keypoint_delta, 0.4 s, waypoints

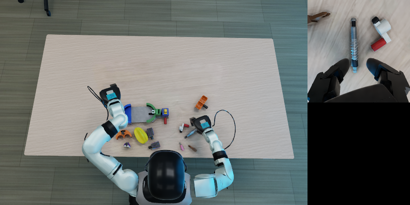R 248 1157 212, -8 100 -3, -58 -3 82, 30, tips -11 62 127, -11 100 124, -47 42 56. L -166 944 298, -1 100 -1, -16 1 99, 94, tips 19 25 124, 20 136 130, 46 40 54. Camera 1200, 1 95 30, 100 -1 0

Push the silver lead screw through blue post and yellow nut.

R504509495520500500510502511t500500500i500500500 L500500500500500500500500500
